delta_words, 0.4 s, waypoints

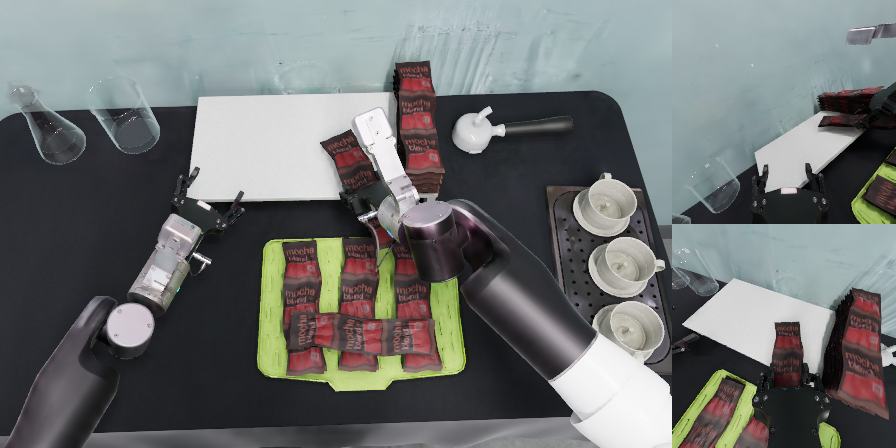R 28 765 440, -29 66 70, 91 -2 41, 51. L -207 751 428, 34 12 93, 86 36 -36, 69. Camera 862, -2 90 44, 100 2 0

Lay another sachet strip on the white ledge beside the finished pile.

R left 10 down 2 away 65 tipnear 1 cw 23 tipleft 2 close 41
